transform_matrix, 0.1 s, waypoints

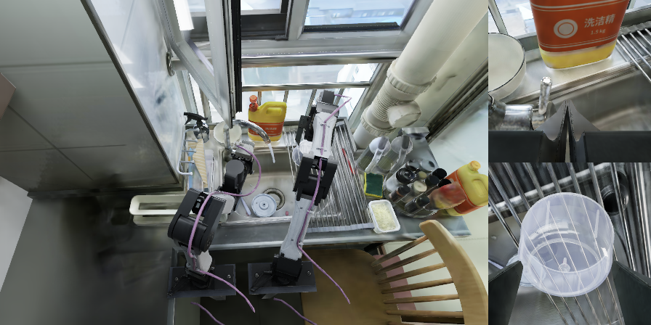R 472 -293 82, 28 -9 -96, -32 -95 -1, 87. L 424 -42 114, 93 -35 -12, -35 -94 0, 0. Camera -114 -4 982, 50 -2 -87, -4 -100 0
right matrix: 0.904 -0.321 0.283 0.472 -0.309 -0.947 -0.087 -0.293 0.296 -0.009 -0.955 0.082; gripper: 0.087
left matrix: 0.115 -0.349 0.930 0.424 -0.038 -0.937 -0.347 -0.042 0.993 0.004 -0.121 0.114; gripper: 0.000

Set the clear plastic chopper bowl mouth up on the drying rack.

right matrix: 0.905 -0.320 0.280 0.472 -0.307 -0.947 -0.091 -0.293 0.294 -0.003 -0.956 0.082
left matrix: 0.118 -0.369 0.922 0.414 -0.043 -0.929 -0.367 -0.042 0.992 0.004 -0.126 0.114
